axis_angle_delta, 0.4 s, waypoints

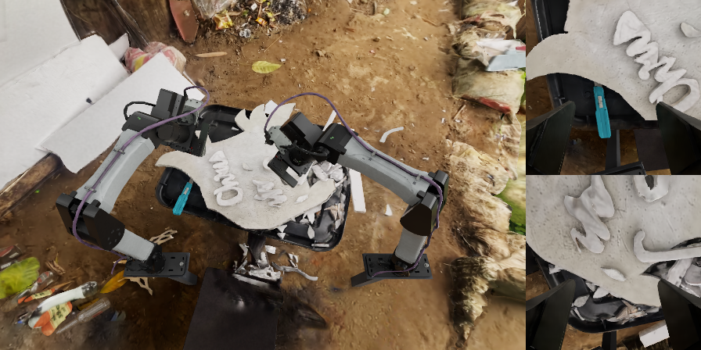R 255 -49 201, 25 42 -87, 85 -53 -1, 86. L 334 272 218, 49 -17 -86, -35 -94 -1, 85. Camera -150 19 961, 46 3 -89, 1 -100 -2

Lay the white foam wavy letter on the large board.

right position: -0.2 -0.1 0.3; rotation: 0.77 0.16 0.62 0.7; gripper: 8.7
left position: 0.0 0.0 0.0; rotation: -0.40 -0.92 0.04 0.1; gripper: 8.6
